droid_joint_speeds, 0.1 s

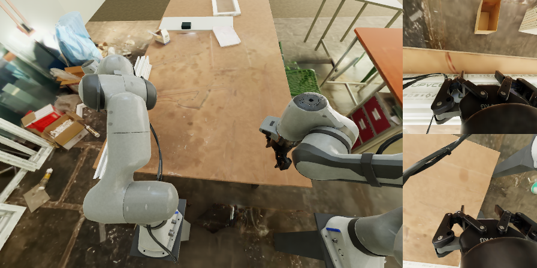R joints 44 -16 8 -152 -1 135 -52, 249 -73 180, 1 -5 -100, -96 -28 0, 88. L joints 6 56 37 -83 -42 122 143, 586 766 15, 0 -10 -100, 100 8 0, 88. Camera -64 162 838, 52 9 -85, 10 -99 -4

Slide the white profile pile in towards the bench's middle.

[0.00, 0.00, 0.00, 0.00, 0.00, 0.00, 0.00, 0.00, -0.21, -0.14, 0.00, -0.26, -0.01, 0.11, -0.06, 0.00]
